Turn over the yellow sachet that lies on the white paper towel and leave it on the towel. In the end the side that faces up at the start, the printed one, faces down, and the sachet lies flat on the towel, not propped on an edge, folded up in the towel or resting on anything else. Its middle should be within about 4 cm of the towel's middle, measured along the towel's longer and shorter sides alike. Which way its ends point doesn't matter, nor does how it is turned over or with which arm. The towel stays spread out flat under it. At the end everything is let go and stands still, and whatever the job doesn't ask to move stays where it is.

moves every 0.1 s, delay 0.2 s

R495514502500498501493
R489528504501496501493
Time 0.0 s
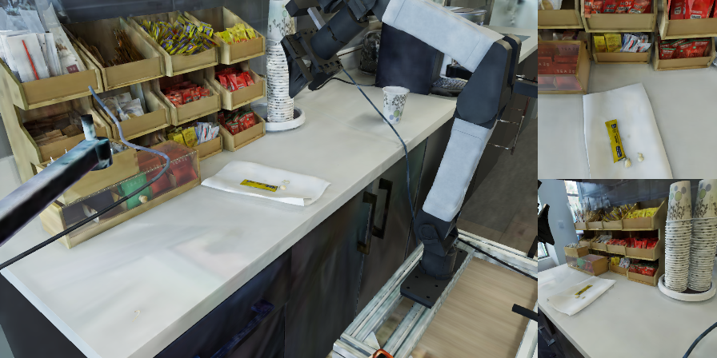C528 R520570476443567547565502576074

R490541502499495498500
R490552500497494496493
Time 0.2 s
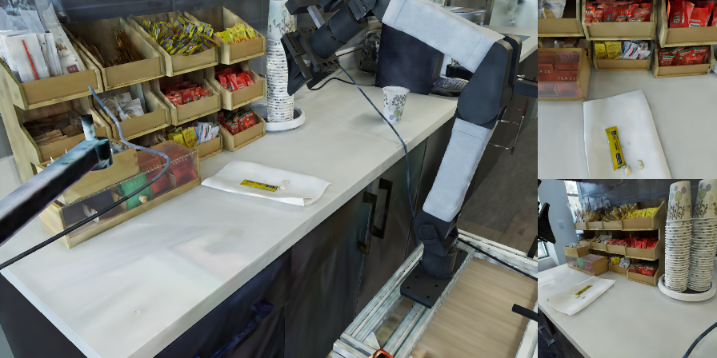C528 R519569478440564549564502577067

R489553501498493497492
R491549499498493497500
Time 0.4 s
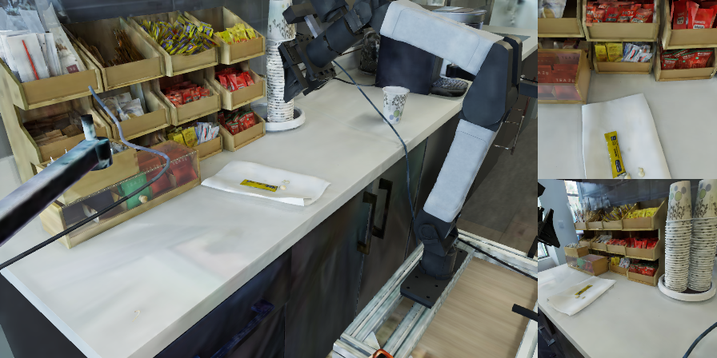C528 R516575479439563549563501578064

R491548497498492498494
R490548497498492499492
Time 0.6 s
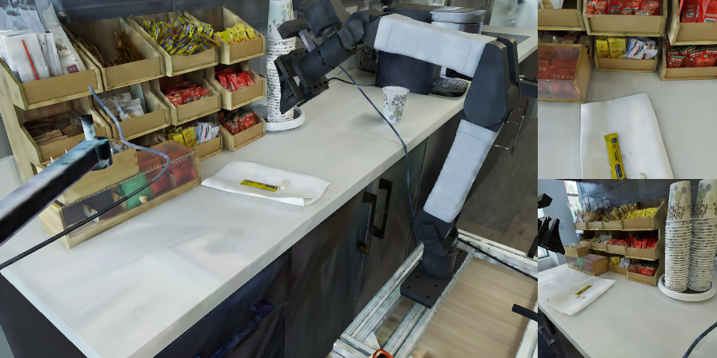C528 R514582481438562547561501579060

R492549496497492498500
R493551496497492497494
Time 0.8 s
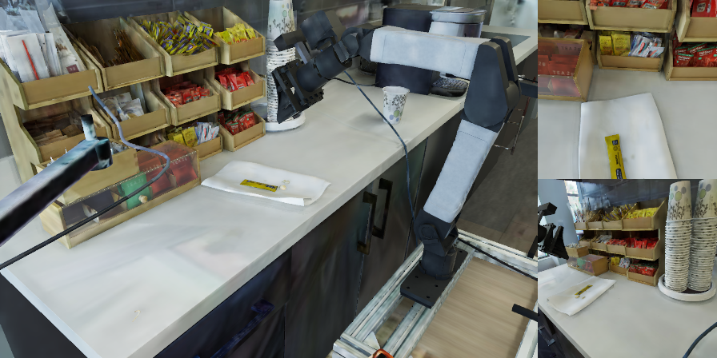C528 R511588482436561546559501581052

R492553497498492497493
R493555497497493497500
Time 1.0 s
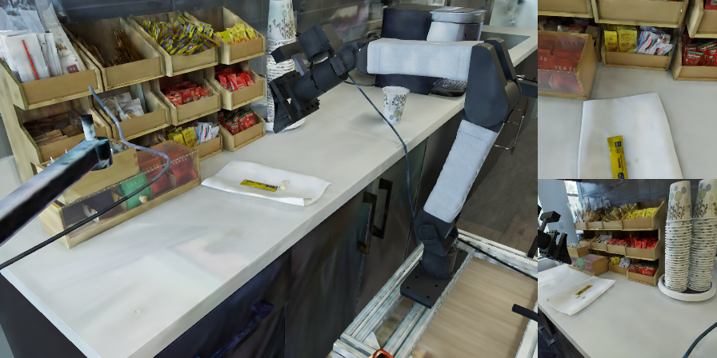C528 R509593482433560544556501583050

R494561497496493495496
R494563497495492495495
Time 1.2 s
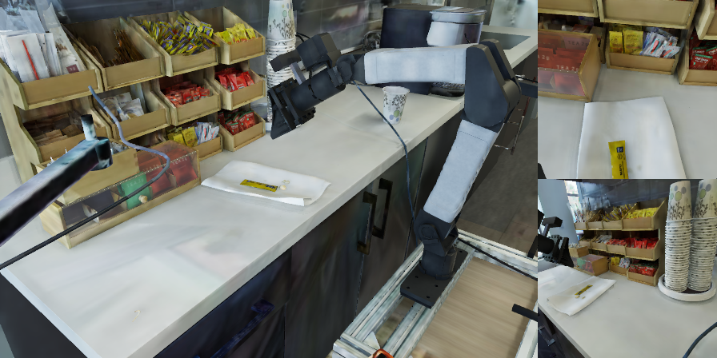C528 R507598483431557544553500585046

R496561496495493495500
R501550495495494494500
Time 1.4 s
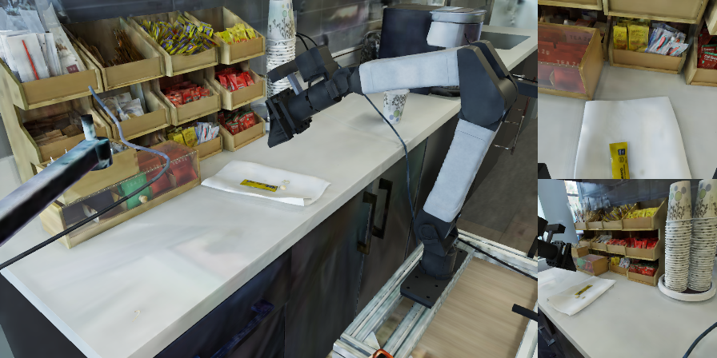C528 R505604483429556542551500586041

R503544494496495495500
R503540496497496496500
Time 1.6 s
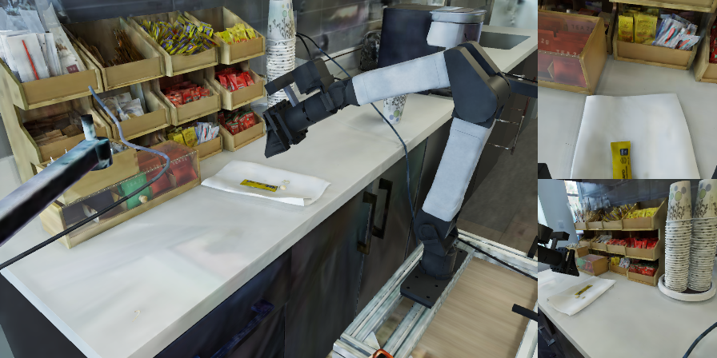C528 R504610484428557540548500588042

R504541495496496496500
R506542494495496494500
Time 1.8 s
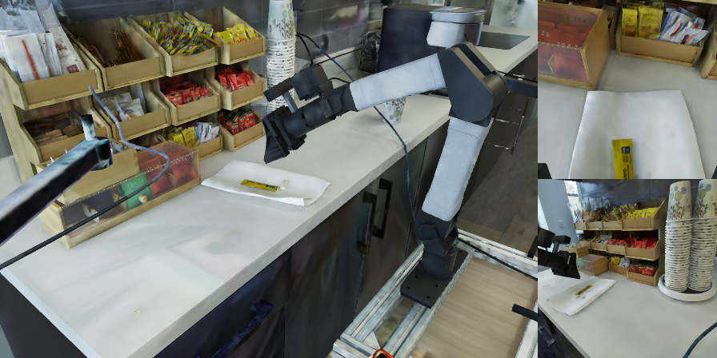C528 R503613484427556539546499589042

R506539494495497495500
R505534494495497495500
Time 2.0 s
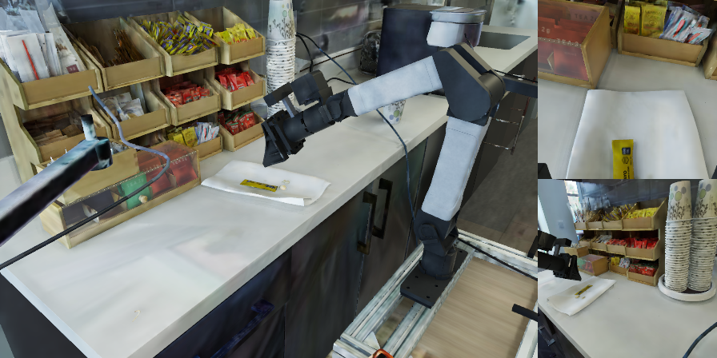C528 R502616484426555538545499589042

R506533494495497495500
R506533494496498495500
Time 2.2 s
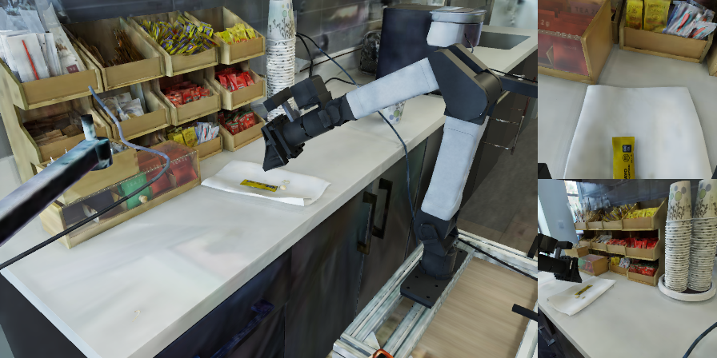C528 R502618484426555537544499590042

R507533494496498496500
R507532494495498495500
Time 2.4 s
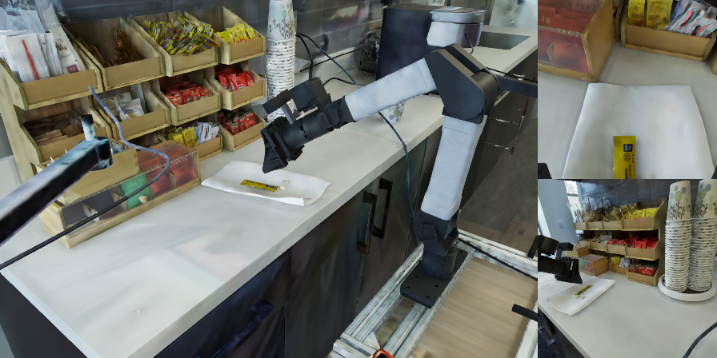C528 R502620484425555537543499590042

R508530493495498495500
R507526494495498495500
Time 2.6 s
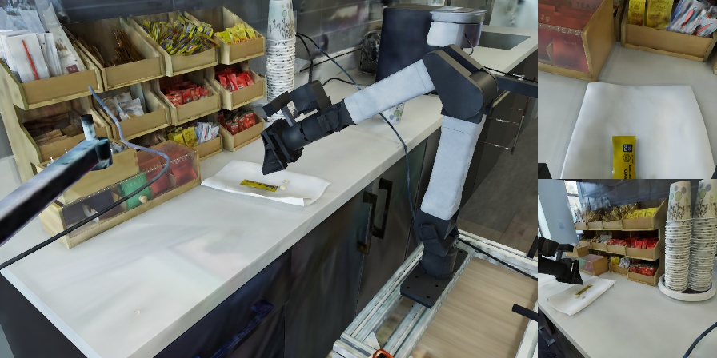C528 R502621484425555537543499590042

R507524494495499495500
R507524494495499495500
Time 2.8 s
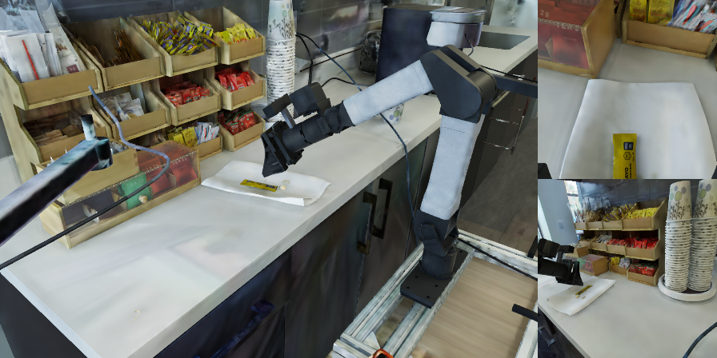C528 R502622484425555536542499591042

R507523494496499495500
R507523494496499496500
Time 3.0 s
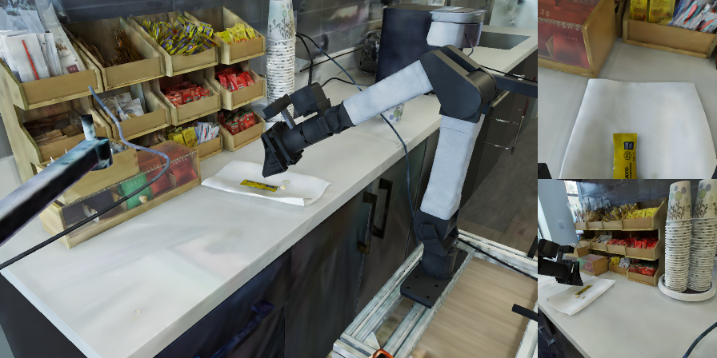C528 R502622484425555536542499591042

R507520494496499496500
R504512497497500498500
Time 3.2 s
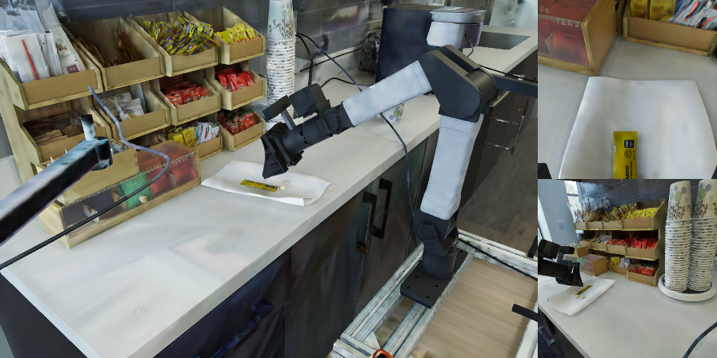C528 R502624484425557535542499591042

R501504499
hold
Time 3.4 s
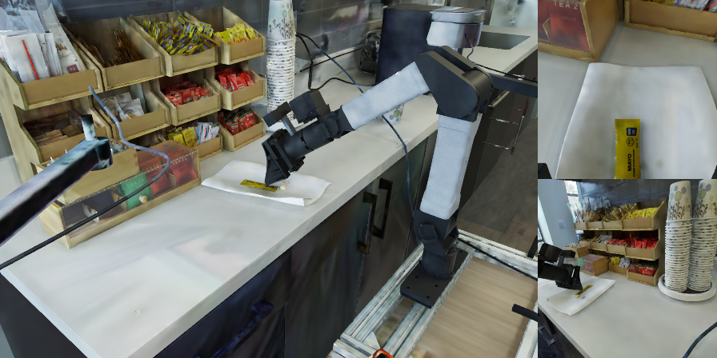C528 R503627483427559533542500591042

hold
hold
